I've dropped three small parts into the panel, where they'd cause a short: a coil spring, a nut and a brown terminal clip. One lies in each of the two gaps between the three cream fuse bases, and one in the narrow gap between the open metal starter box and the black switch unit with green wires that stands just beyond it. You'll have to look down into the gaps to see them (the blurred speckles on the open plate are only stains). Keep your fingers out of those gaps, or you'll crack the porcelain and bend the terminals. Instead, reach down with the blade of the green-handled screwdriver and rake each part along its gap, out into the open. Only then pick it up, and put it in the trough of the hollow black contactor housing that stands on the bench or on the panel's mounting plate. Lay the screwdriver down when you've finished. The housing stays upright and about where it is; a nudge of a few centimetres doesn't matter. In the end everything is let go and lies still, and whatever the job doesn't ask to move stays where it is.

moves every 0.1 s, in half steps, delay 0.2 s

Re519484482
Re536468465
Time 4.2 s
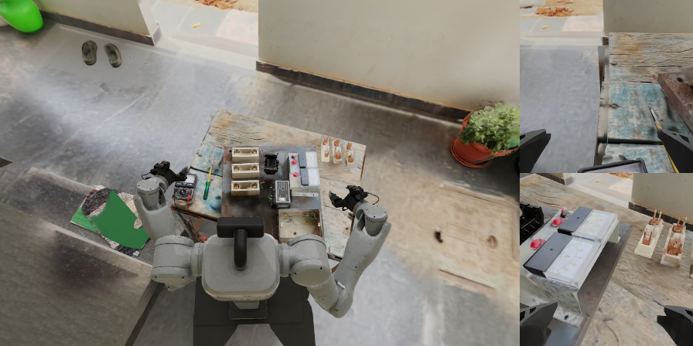C563 R588806386472557577594501534079e566791273 L409803415521556580596502473079e423802298

R500506496e546456459
R499508493e547452461
R499508493e545448465
R498508495e546446469
R500508496e552438470
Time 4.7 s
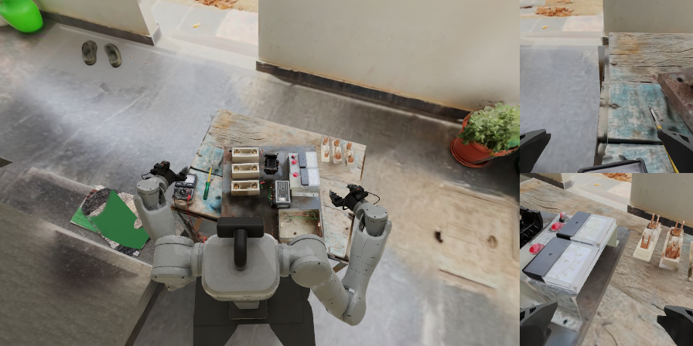C563 R588805386472556578594502533079e574783266 L409803415521556580596502473079e423802298

R502508496e554428471
R501508498e554422475
R498506499e554418480
R498506499e554416486
R498504499e551412491
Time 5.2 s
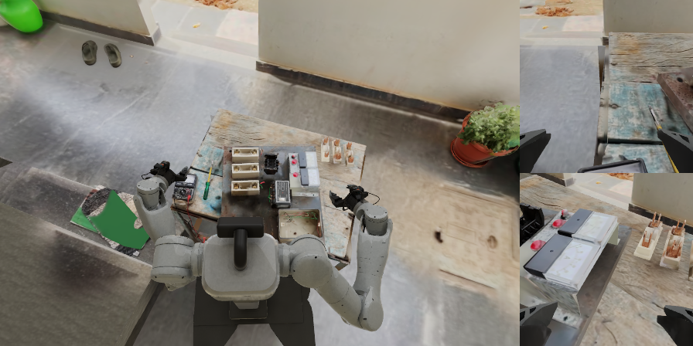C563 R588806386472557577594500534079e584770261 L409803415521556580596502473079e423802298

Re551410498
Re549410503
R497504503e546408509
R497502503e538418512
R497504503
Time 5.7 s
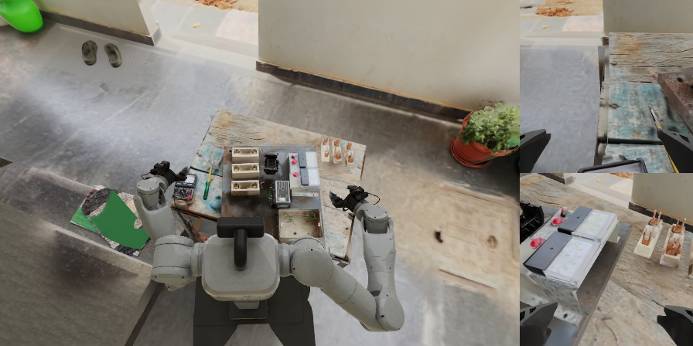C563 R588806385472557577594500534079e592756260 L409803415521556580596502473079e423802298

R496500505
R498498506
R498498504
hold
hold
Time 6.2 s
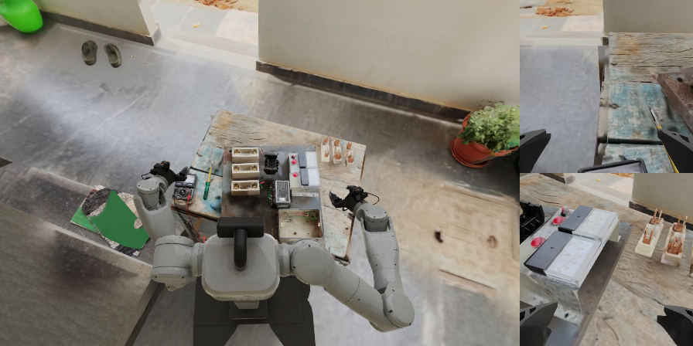C563 R588806385472557577594501534079e595749260 L409803415521556580596502473079e423802298

hold
hold
hold
hold
R483500504497506501463 L501498503500506500500
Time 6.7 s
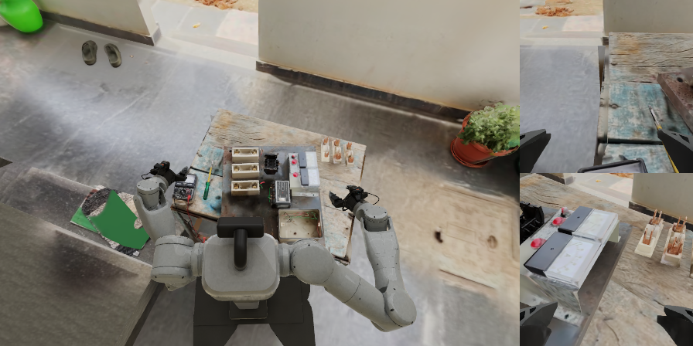C563 R588806385472557577594501534079e596748261 L409803415521556580596502473079e422801298

R465502507494510500463 L504494506500512500500
R421504512487518501476 L505488513499524502500
R395506517482526501495 L508484517497534503500
R363502520482528501500 L508480523496542505500
R355502524480530500500 L511478526497548503500
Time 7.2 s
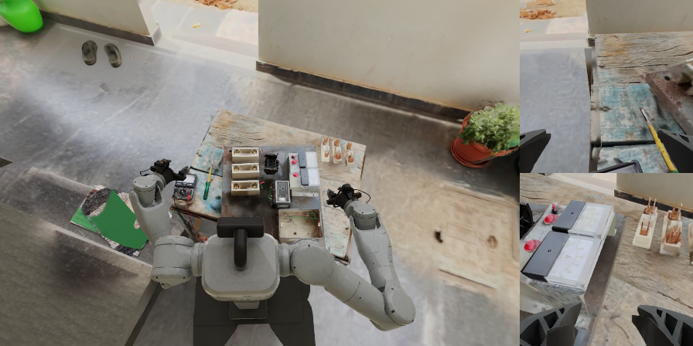C563 R577808387485565575598503517043e597750266 L411801417534557575591502458079e413798303

R346504524478532501500e538526668 L510476528497552503500
R338504523475534498500e493596692 L508476527496552505500
R335504521472538495500e423666702 L510474528496550505500e419420572
R313502525469542496500e425598775 L510474528497550503500e431410577
R275498529468540498500e434430882 L504482526493550506500
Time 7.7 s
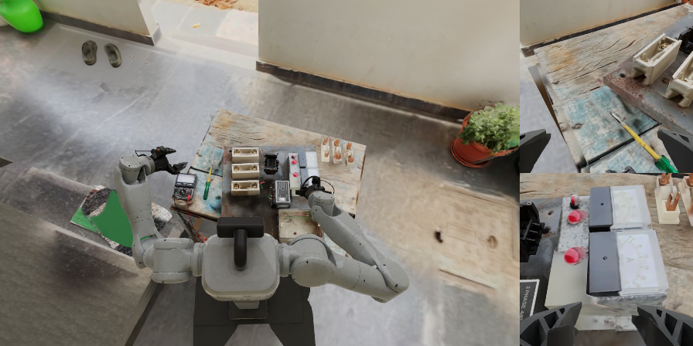C563 R554812391504575566599505488043e599760288 L415795423562560550562502421079e394784319

R261496525463542491500e394320935 L511478526494550504500
R265504516465532479500e357286926 L504480526496544505500
R281510509470524463500e319274901 L498488521495538507500
R299514508476516449500e288270868 L494494515494526508500
R318516514487510438500e261276823 L491496511497518507500e504408547
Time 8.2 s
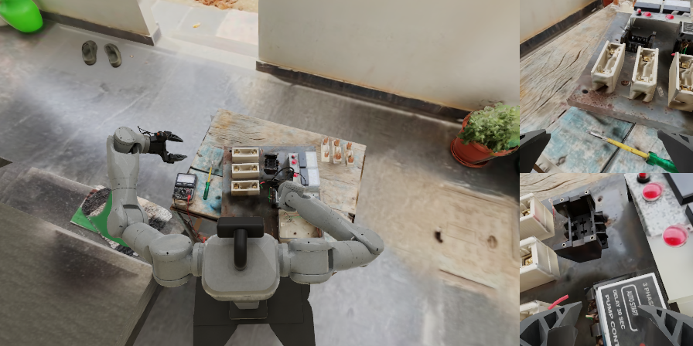C563 R515814396490582556593527477043e585766322 L419789428577561520524501403079e383759337

R340516524500504433500e243296763 L487500505498508506500
R354510538512500436500e240328694 L488506502498500506500
R360502549521494450500e257378619
R355496545522488474500e305442546
R362506522511488494500
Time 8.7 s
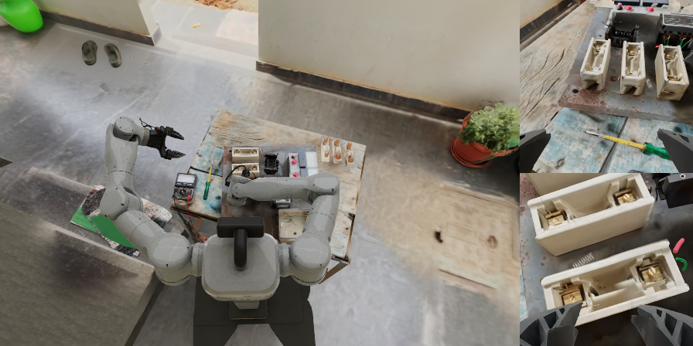C563 R475819397511586550597502476043e550750360 L418789429576564512516500401079e383745344

R365516510505488498500 Le496482500
R372518505503490499500 Le496480500
R380516501503490499500 L494504498
R412512502503492499500e414498472
R439510500e438494478
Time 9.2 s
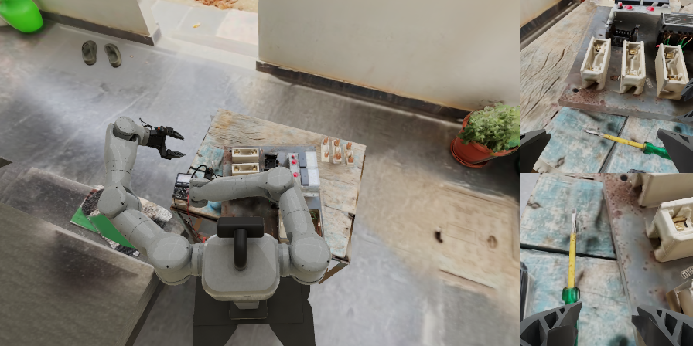C563 R443822401508582556599500485043e516746362 L418789430575564513516500401079e382744344

R474500506
R490498502
hold
hold
hold
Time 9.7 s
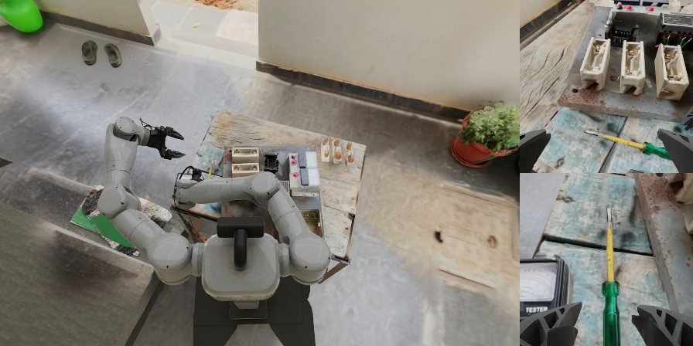C563 R436823401508582557599500486043e506747358 L418789429576564512516500401079e382743343

hold
R500516500497498501492
R502532501496498500492
R508562501494500500500
R510582502491500501500
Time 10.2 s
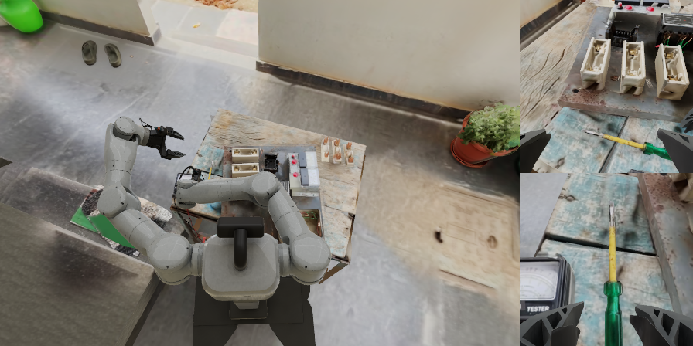C563 R435826402507582556599500488036e505748358 L418789429576564513516500401079e382743343

R508582497494498500500
R506570496
R502552494
R502540496
R499526497
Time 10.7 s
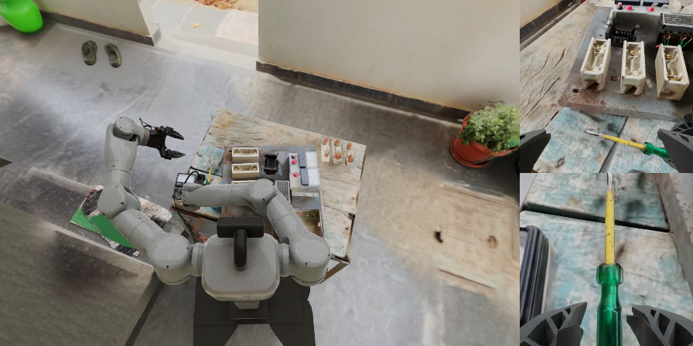C563 R437843402506585553599500488036e504756354 L418789429576564513516500401079e382743343

R499522497
R499512497e499518491
R501506498e502516494
R500504496
hold
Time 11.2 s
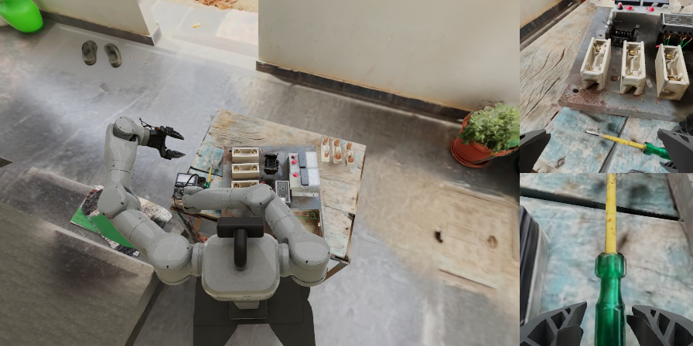C563 R436847402506584553599500489036e503759352 L418789429576564513516500401079e382743343

hold
hold
hold
R502500501498500499465
R502500501498500499465
R502500501500502500479
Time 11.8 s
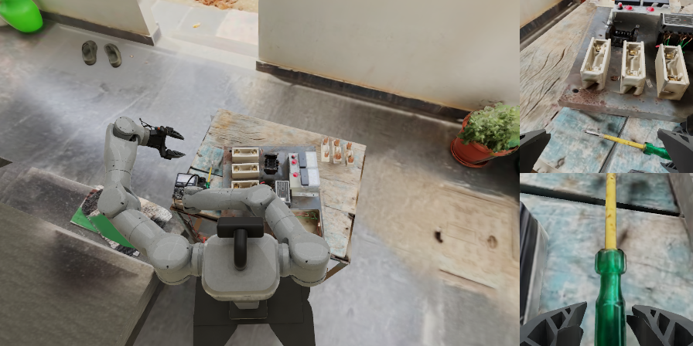C563 R436847402506585553599500489022e503760352 L418789429576564513516500401079e382743343

R500500500500502500481
R500500500500500500481
R498500499500500500481
hold
hold
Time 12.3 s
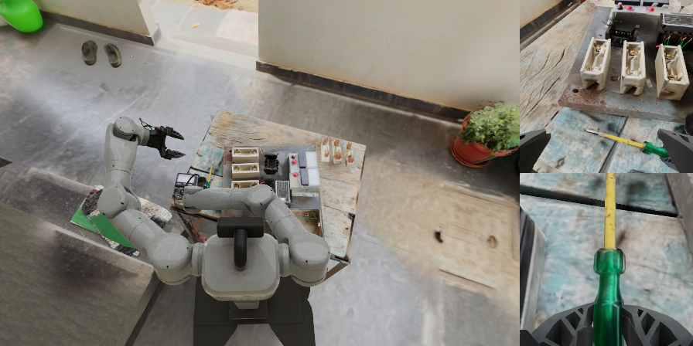C563 R437847402507585553599500488020e504759353 L418789429576564513516500401079e382743343

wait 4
R500480500
R500462500
R500422506
R501396507
R516398518499488497490
R534416523496478490490 Le499486502
R572426541491464479490 Le499482502
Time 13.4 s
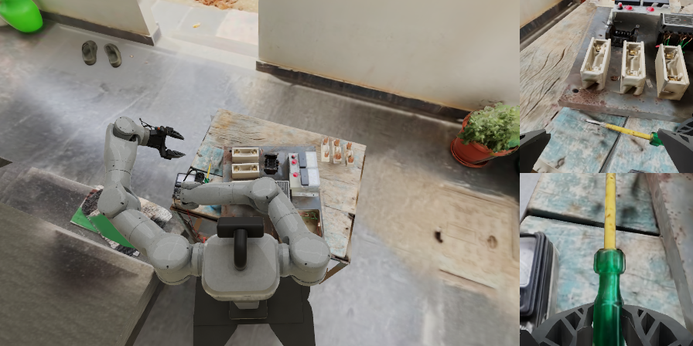C563 R437830401506586551600498492020e509751358 L418789429576564513516500401079e382743343

R586426549488450471490 L496504498
R591432556488452471490
R578440546489454474490
R583438546487446469490
R595432553483438463490
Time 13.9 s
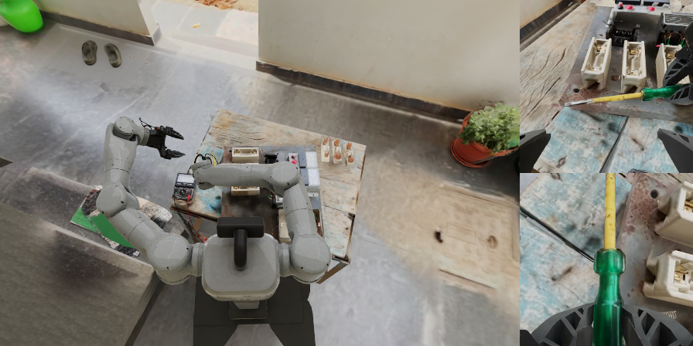C563 R456815410507590543591477533020e524736365 L418789429576564513516500401079e381741343

R599428559484436461490e541410500
R596430560484436461490e476314468 Le499484502
R597430558487438460490 L504504500e501486503
R613420565484428450490e429326437 L505512498498502504500
R636408573481420442490e432354434 L520516498499504502500
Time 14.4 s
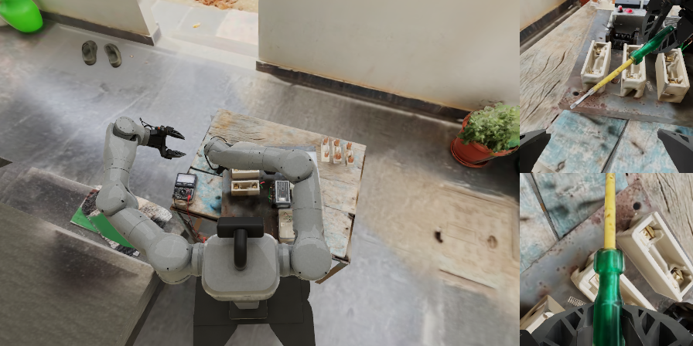C563 R471805418510593534555466576020e530717364 L418789430576564513516500401079e382740344

R654400572476416433490e434376435 L531518498500506500500
R668394569473408426490e437396439 L541528496499508502500
R681388566470404418490e446416447 L548534494499508502500
R675396559470412416490e456444460 L557540494499508502500
R658410552475424420490e467470475 L562546492499510502500
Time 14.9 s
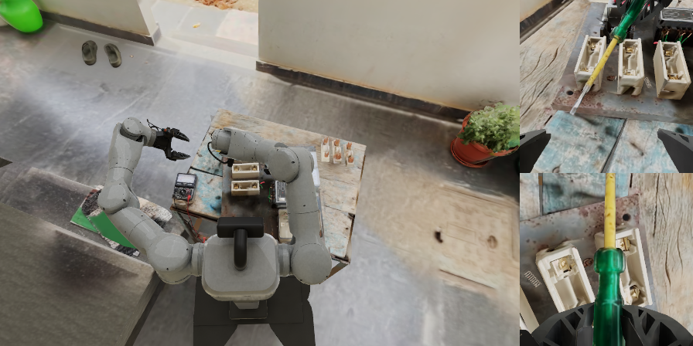C563 R480797429511593535511464593020e522700359 L426794429575566509512501401079e383741345

R636452532485456444490e498484490 L565546491497512501500
R590502512498490480490 L564546492497510501500
R561548495 L557542494499508502500
R560560497 L551540491499508502500
R546562493 L544532493499508502500
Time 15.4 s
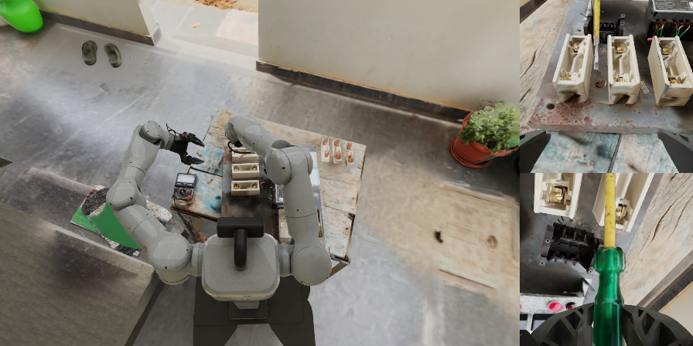C563 R506791435531589533469477592020e521696356 L440805428574567503504501400079e387745349

R532558492 L537528494497506501500
R516546494e520526515 L525518498
R509536495e516524513 L516514498500502500500
R500528496 L510508498e504490506
R500520500 L505504498e502488505
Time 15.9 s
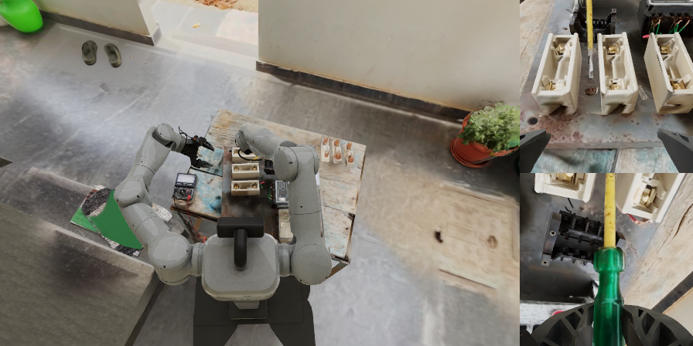C563 R513804434532589532469478593020e526700359 L448810427573568500500500400079e391747351

R503508503
R502504501
hold
hold
hold
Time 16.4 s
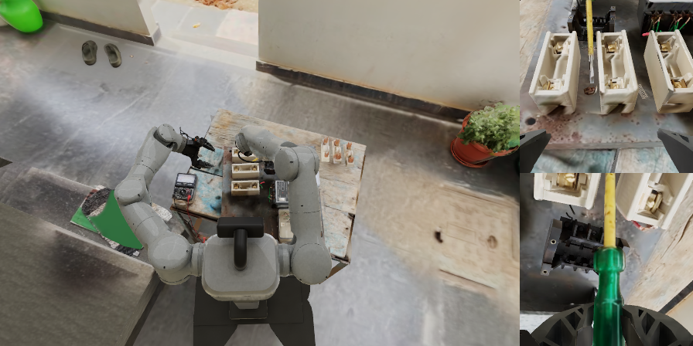C563 R513806434531589532469477592020e527702360 L448811427573568499499500400079e391746351

hold
R493498501
R484496506
R472496505
R464496504
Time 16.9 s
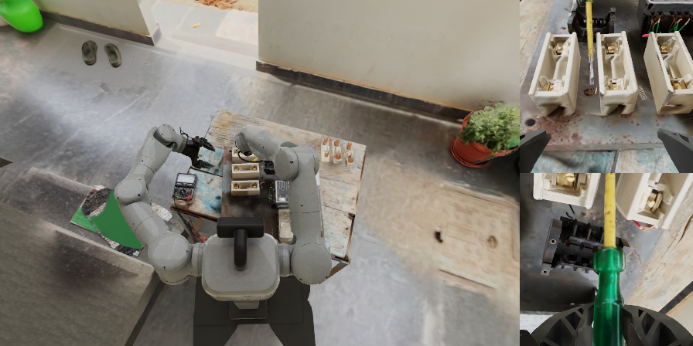C563 R512806435532589532470478593020e526703360 L448811427573568499499500400079e391746351

R460496503
R462496503
R462494501
R462494501
R462494501e488516503
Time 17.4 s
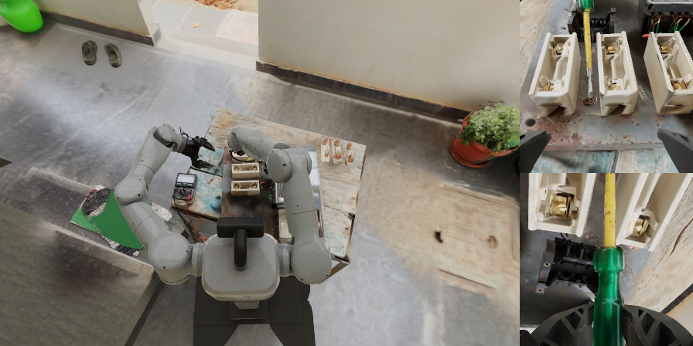C563 R504806435532589532469478593020e521706361 L448811427573568499499500400079e391746351

R462494501e490518504
R462496501
R466494503
R480496502
R490496502
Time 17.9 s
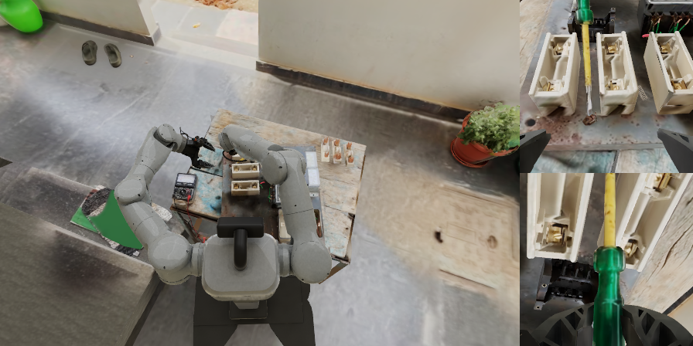C563 R495805435531590532469478593020e517709361 L448811427573568499499500400079e391746351

R499496502
R499496502
R499496502
R499496502
R499496502
R499496502
R499496502
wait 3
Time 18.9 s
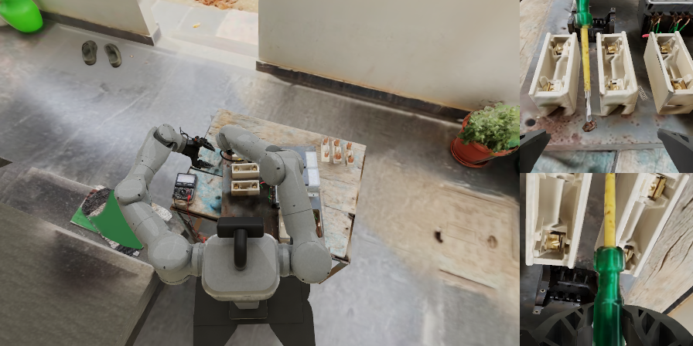C563 R494805435531589532469478593020e516709361 L448811427573568499499500400079e391746351

hold
R507500494
R514500488
R502500490
R485500494
R474500495
R471504496e494520504
R484504497e500516506
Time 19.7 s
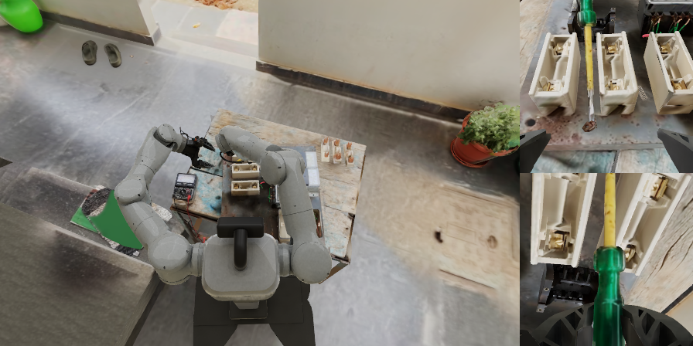C563 R493804433532589533469477592020e516708360 L448811427573568499499500400079e391746351

R491508496
R503504499
R503504499
R501504498
R501504498
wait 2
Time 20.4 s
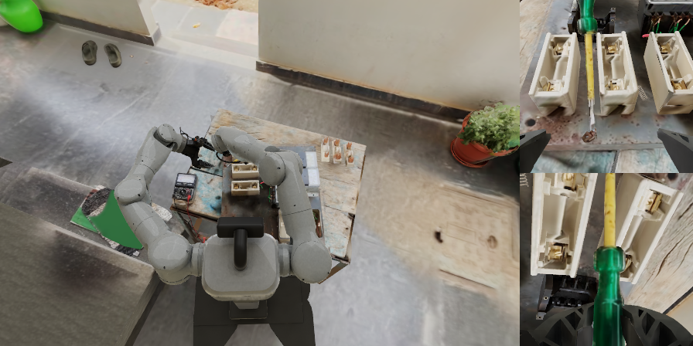C563 R490805433531589532469477592020e516709361 L448811427573568499499500400079e391746351

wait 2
R504500502
R508500501
R517488501
R522474500
R527438503 L500500496
R532410502 L500500494
R534408486503500499490e550434480 L498502488
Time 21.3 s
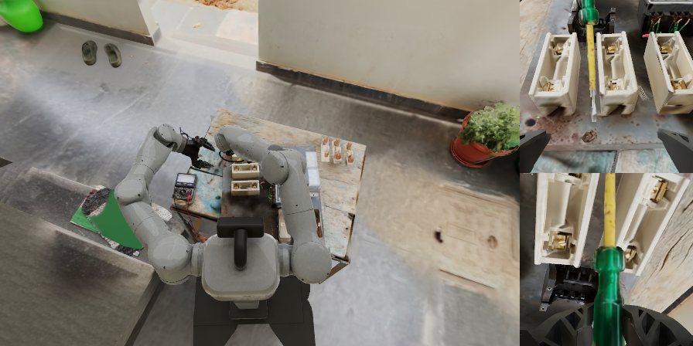C563 R495801432532590531469479593020e520705360 L449811427573568500499500400079e390746351

R534420466503500497490e553436477 L498502484
R528454423502500494490 L497502477
R529472400506502492490 L498502473
R534506410503500493490 L498502469
R536526439502498494490 L499504467
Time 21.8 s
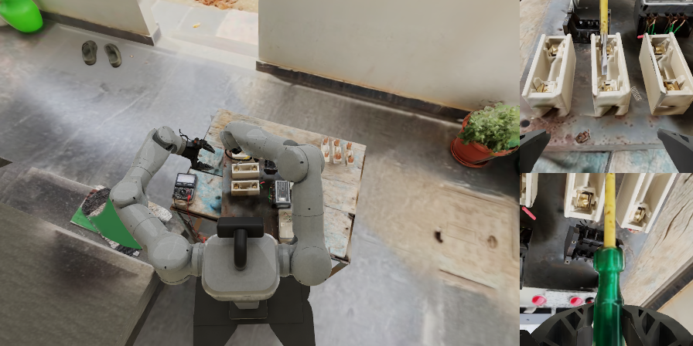C563 R504786419536587533470478593020e530692355 L448810423573568500499501400079e387745348

R542550468 L498504469
R541562485e516518513 L498504469
R531564494e501522513 L498502475
R519554495 L499502478
R506542496 L500502485
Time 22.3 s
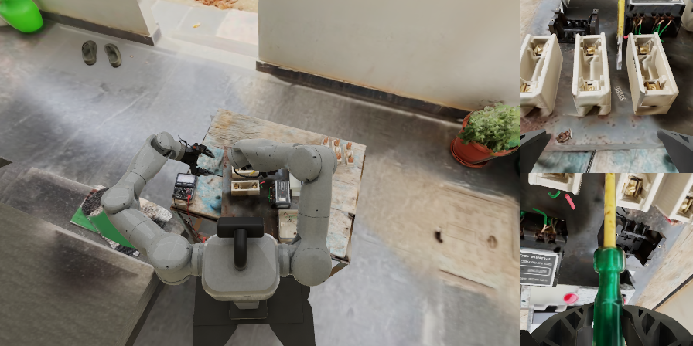C563 R513797412537586534470477592020e536691355 L448810416573568500499500400079e382744343

R502534494 L498504488
R501524498e478504501 L499504493
R500518500e471496496 L497504497
R502502505 L497504497
L497504497
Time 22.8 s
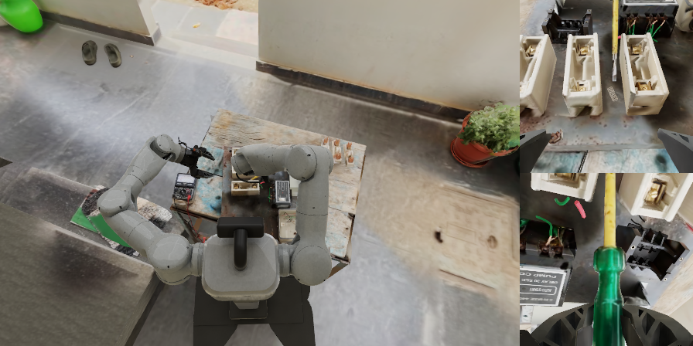C563 R514805411537587533470478593020e535695357 L448810414573568500499501400079e380744341

L497504497
hold
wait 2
R491498505
R483496510
R471496507
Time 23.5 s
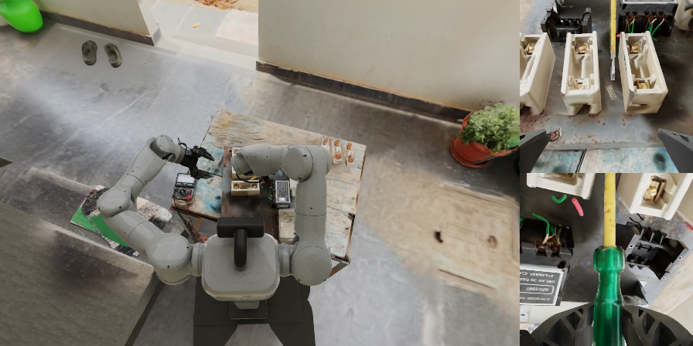C563 R513805412538586534469477592020e531694356 L448811414573568500499500400079e380744341

R462500501e455498494
R460502498e449496492
R464496504
R464494502
R463496500
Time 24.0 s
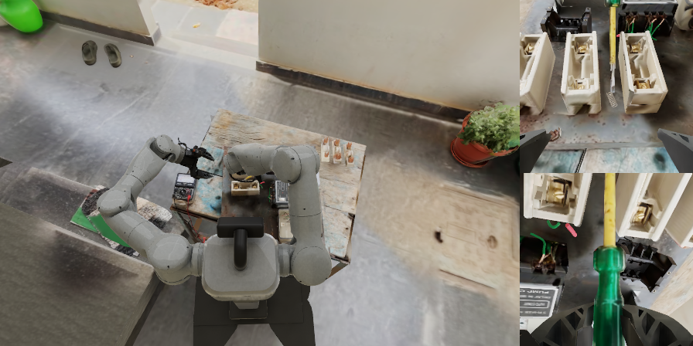C563 R505804412538586534469478592020e524694356 L448811414573568499499500400079e380744341

R462500497
R462500497e462504493
R462500497e463504491
R467496501
R481496503
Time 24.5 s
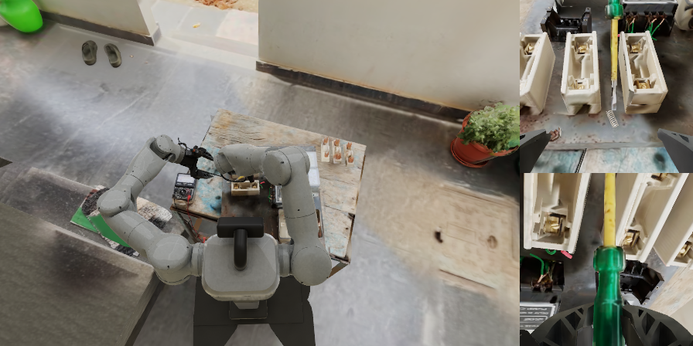C563 R496804411538586533469478592020e517695355 L448811414573568500499500400079e380744341

R492500499
hold
hold
R493502501
R488502503
R484500506
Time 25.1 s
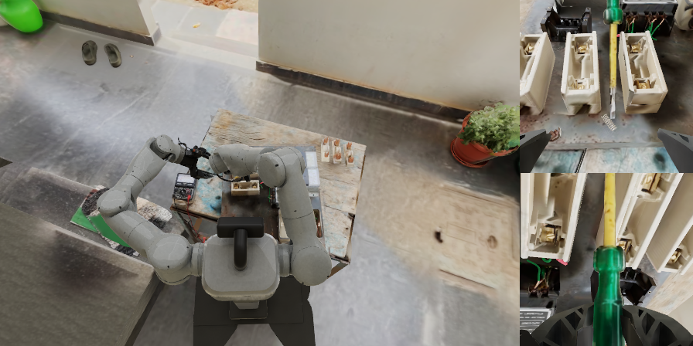C563 R493803412538586534469477592020e514696354 L448811414573568499499500400079e380744341

R484500506
R491500505
hold
hold
hold
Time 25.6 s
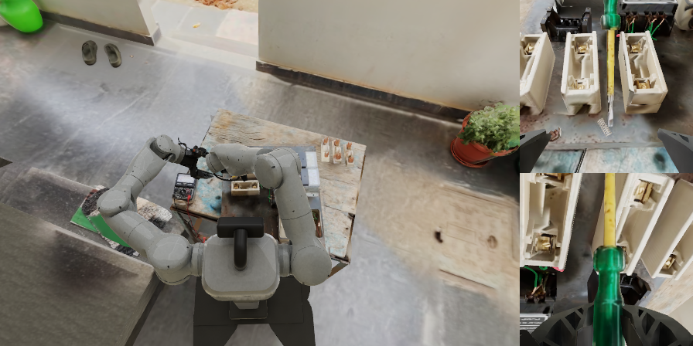C563 R491803413538586534469477592020e512696353 L448811414573568499499500400079e380744341

R510488502
R520476500
R533438503
R538408503
R548398499 L503500497
R555406488 L508500492
